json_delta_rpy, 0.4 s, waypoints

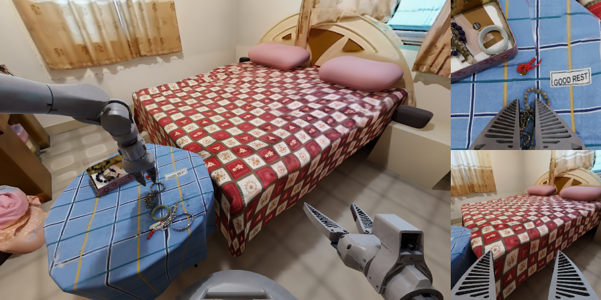R 338 -250 180, 93 2 -36, 0 -100 -4, 119. L 552 352 52, 17 6 -98, 35 -93 0, 28. Base. Camera 46 26 613, 79 1 -62, 1 -100 -1

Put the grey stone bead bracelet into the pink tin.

{"right": {"position": {"x": -0.1, "y": 0.0, "z": 0.3}, "rotation": {"roll": 0.0, "pitch": -0.1, "yaw": 0.0}}, "left": {"position": {"x": 1.7, "y": 2.1, "z": -27.7}, "rotation": {"roll": -0.1, "pitch": 0.1, "yaw": -0.6}}}
